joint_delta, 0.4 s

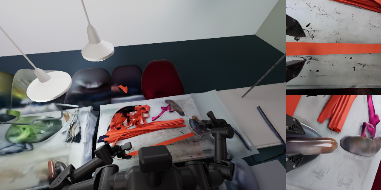R joints -7 -45 -21 -88 14 41 80, 472 -527 95, 47 34 -82, 58 -81 0, 39. L joints 15 69 -11 -156 21 65 -36, 234 160 60, 11 -46 -88, -97 -25 1, 52. Camera -41 45 1209, 62 -2 -78, -4 -100 -1

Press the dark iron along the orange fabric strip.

R498502499506498491497481 L500502502500502499501500
